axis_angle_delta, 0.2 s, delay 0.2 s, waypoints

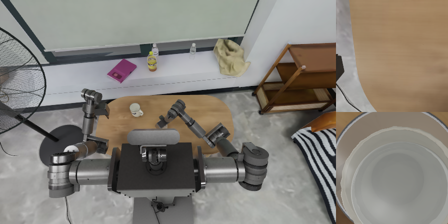R 415 -12 62, 24 20 -95, 63 -77 0, 65. L 456 430 104, 1 1 -100, 3 -100 -1, 80. Camera -159 -40 1227, 50 -1 -86, -1 -100 0

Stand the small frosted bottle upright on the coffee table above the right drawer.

right position: 0.0 0.0 0.1; rotation: -0.32 0.75 0.58 0.4; gripper: 5.8
left position: 0.0 0.0 0.0; rotation: 0.50 0.26 -0.83 0.1
